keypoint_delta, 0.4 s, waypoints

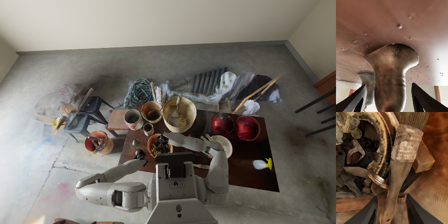R -67 1322 368, -17 98 4, -62 -14 78, 38. L -306 1400 269, -37 80 47, -69 10 -71, 58. Camera 1450, 0 88 47, 100 0 0

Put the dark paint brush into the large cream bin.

R498508500477495529523505471 L525421456538523489522513487
